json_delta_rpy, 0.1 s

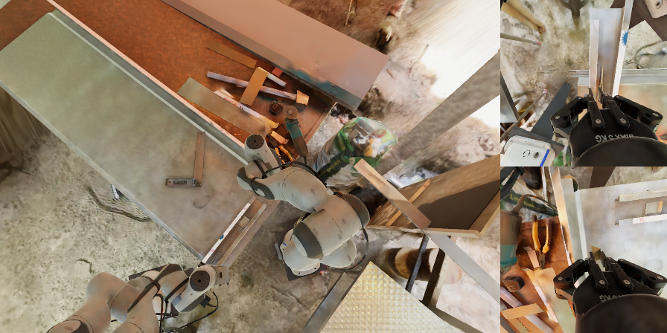R 389 -263 130, -6 -1 -100, -48 88 2, 21. L -16 60 74, 0 0 -100, 81 58 0, 17. Camera 51 -142 1450, 26 -7 -96, -27 -96 0

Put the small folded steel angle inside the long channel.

{"right": {"position": {"x": -26.4, "y": 10.8, "z": -5.1}, "rotation": {"roll": -0.5, "pitch": -0.2, "yaw": -2.1}, "grip": 0.00}}
